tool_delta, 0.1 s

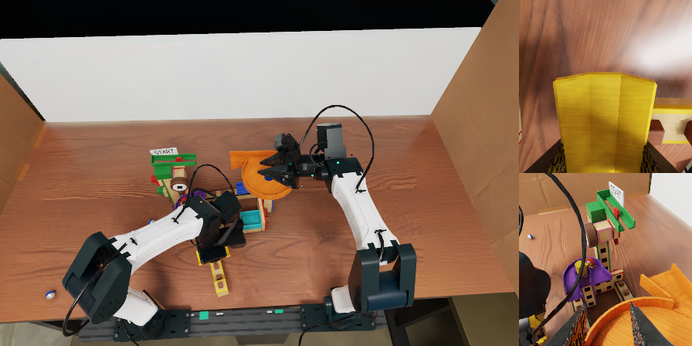R 15 663 468, -94 29 17, 17 0 98, 30. L -133 880 319, -1 100 -2, 30 -2 -95, 43. Camera 964, 0 83 56, 100 0 0

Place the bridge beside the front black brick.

R500500500500500500499 L526503514500500498457
